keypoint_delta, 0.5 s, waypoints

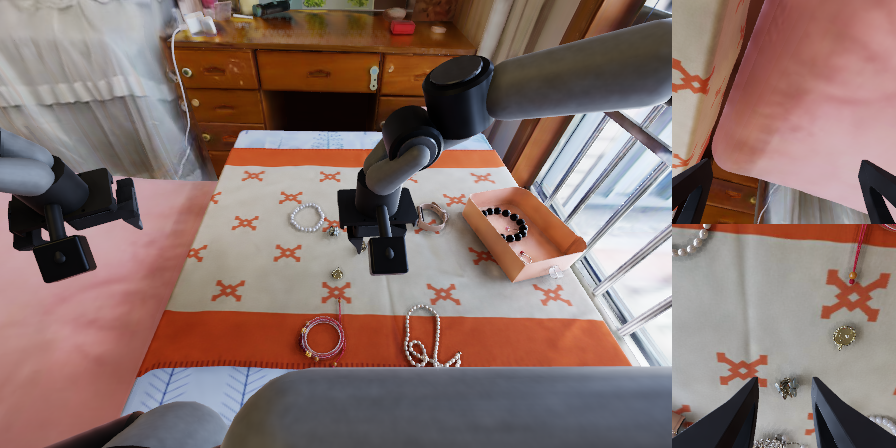R 55 367 299, 0 100 1, -100 0 -6, 32. L -340 332 295, -10 97 23, -90 1 -44, 89. Base. Camera 438, 0 73 69, 100 0 0

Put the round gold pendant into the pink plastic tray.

R447502492505500497496501500 L500500500500500500500500500 B500500500
